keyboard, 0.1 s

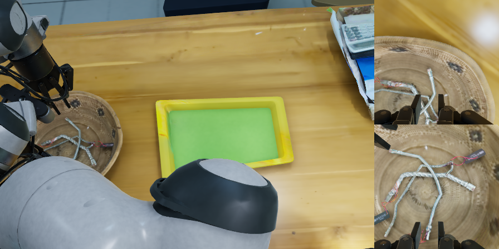R -363 766 392, 14 97 20, 85 -1 -53, 25. L -348 763 528, 15 97 -19, 78 -1 62, 25. Camera 848, -5 85 52, 100 6 0

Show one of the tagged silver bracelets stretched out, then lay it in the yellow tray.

R> f8 s1 e1 x1 L> f8 w1 x1
